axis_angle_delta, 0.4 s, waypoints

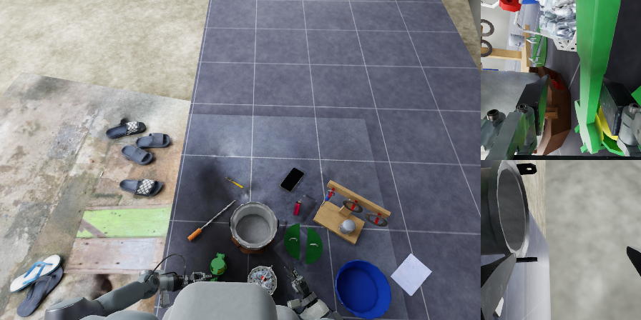R 241 -187 301, 83 56 0, 0 0 100, 94. L 204 110 102, 17 -91 -37, -30 31 -90, 41. Camera 73 -28 1434, 49 3 -87, 4 -100 -1

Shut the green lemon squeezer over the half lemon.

right position: -0.1 0.0 -0.1; rotation: -0.25 0.97 0.08 0.1; gripper: 9.5
left position: -1.6 0.4 -4.3; rotation: 0.15 -0.93 -0.34 13.9; gripper: 4.0
